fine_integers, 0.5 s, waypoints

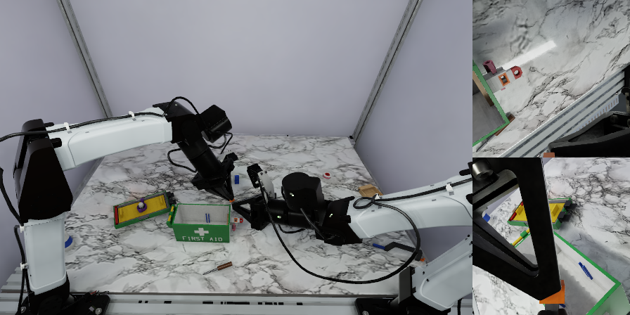R 200 -8 161, 39 85 -34, 72 -52 -46, 7. L 218 14 180, -20 -51 -84, -24 -80 54, 6. Camera -175 -1 643, 76 0 -65, 1 -100 1
19982,-764,16128,-19500,-6292,-9736,697,21762,1374,17962,25448,-3912,-1749,588

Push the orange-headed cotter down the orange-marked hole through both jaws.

19675,-1501,16167,-19520,-6287,-9731,1954,21708,1358,17832,25451,-3923,-1839,0
